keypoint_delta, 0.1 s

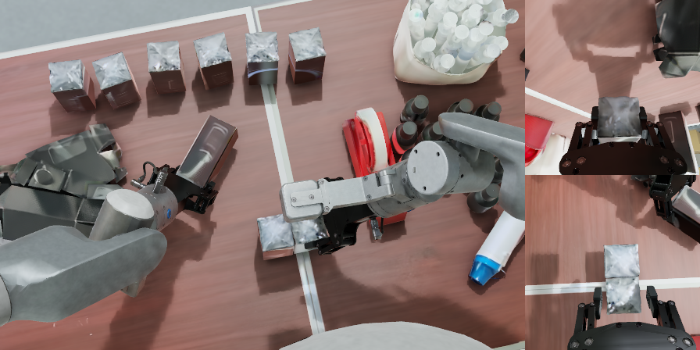R 67 1121 181, -56 82 -10, -18 0 98, 52. L -100 1193 250, 25 88 41, -88 3 48, 43. Camera 1253, 0 98 21, 100 0 0

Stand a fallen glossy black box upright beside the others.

R502490497490500510503499520 L498480504541504465467503510
